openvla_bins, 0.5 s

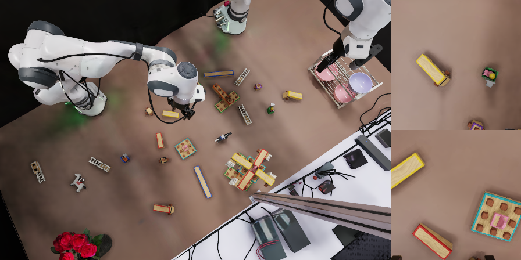R -76 -79 1080, -13 36 92, 78 61 -12, 65. L 554 -273 948, 2 29 96, -80 58 -16, 88. Camera 1329, 0 -23 -97

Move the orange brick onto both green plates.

138 120 136 127 124 114 190 128 128 128 128 128 128 255
